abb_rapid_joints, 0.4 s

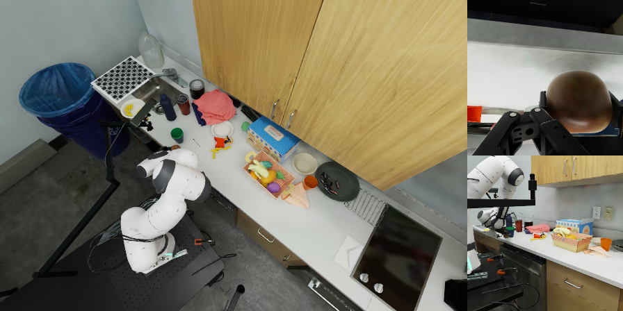R joints -15 46 62 -141 -143 125 133, 381 429 44, 67 37 -65, -43 90 7, 61. Camera 222 -325 1277, 30 35 -89, 77 -64 1
MoveAbsJ [-15.3,45.6,62.0,-141.4,-142.7,125.1,133.0], vmax, fine, tool0;
g_MoveTo 61.0;

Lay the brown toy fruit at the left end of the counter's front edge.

MoveAbsJ [-18.1,41.8,64.1,-141.8,-136.0,122.9,134.1], vmax, fine, tool0;
g_MoveTo 21.2;
